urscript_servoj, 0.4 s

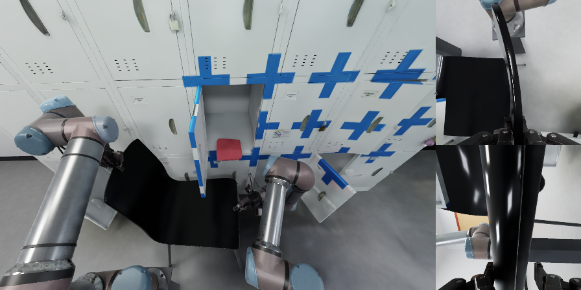R joints 71 -13 97 -262 49 -92, 345 -91 -6, -50 86 3, 0 3 -100, 51. L joints 95 -101 90 -71 -103 9, 363 401 399, -11 -25 -96, 3 97 -25, 11. Camera -51 -15 982, 68 1 -73, -1 -100 -2
servoj([1.2419, -0.2355, 1.6981, -4.5724, 0.8478, -1.5971]) # right
rq_move(105) # right
servoj([1.6524, -1.7595, 1.5676, -1.2396, -1.8039, 0.1550]) # left
rq_move(222) # left

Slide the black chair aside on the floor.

servoj([1.1715, -0.2383, 1.6902, -4.5666, 0.9195, -1.5914]) # right
rq_move(221) # right
servoj([1.5679, -1.7995, 1.5977, -1.2614, -1.8152, 0.0691]) # left
rq_move(254) # left
